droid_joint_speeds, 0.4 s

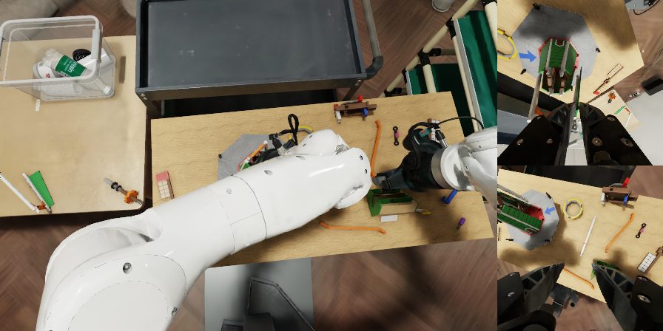R joints 56 -59 -92 -97 128 37 25, 422 -292 225, 11 23 -97, 33 -93 -18, 45. L joints -23 -95 33 -74 -14 29 -86, 456 10 236, 21 45 -87, -77 62 14, 3. Camera 308 22 861, 24 -1 -97, -4 -100 0

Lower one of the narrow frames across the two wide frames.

[0.00, 0.00, 0.00, 0.00, 0.00, 0.00, 0.00, 0.40, 0.02, -0.07, 0.10, 0.00, -0.10, 0.04, 0.12, 1.00]
